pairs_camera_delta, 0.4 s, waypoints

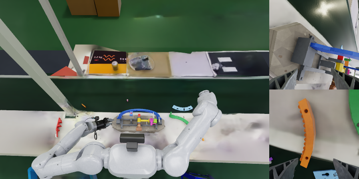R 526 190 1289, 13 52 84, -98 21 2, 45. L -176 264 1266, 75 -5 66, 46 -68 -58, 45. Camera 1317, -2 -53 -85

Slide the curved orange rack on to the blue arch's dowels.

R: position x=+21 y=+19 z=+31 rotation rx=+0.5 ry=+1.9 rz=+4.7 grip=+1 | L: position x=+0 y=+0 z=+0 rotation rx=+0.1 ry=+0.0 rz=+0.0 grip=+1
